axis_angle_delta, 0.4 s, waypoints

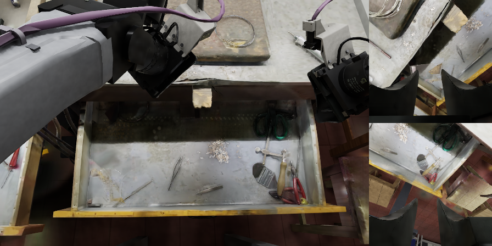R 291 -250 99, 21 13 -97, 50 -87 -1, 34. L 366 80 108, 42 -30 -85, -76 -63 -16, 40. Camera 100 43 531, 37 -3 -93, -2 -100 2

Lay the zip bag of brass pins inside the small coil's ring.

right position: 0.0 0.0 0.0; rotation: -0.49 0.78 0.38 0.1; gripper: 3.5
left position: 10.7 -12.6 -0.5; rotation: -0.66 -0.13 0.74 18.4; gripper: 0.0
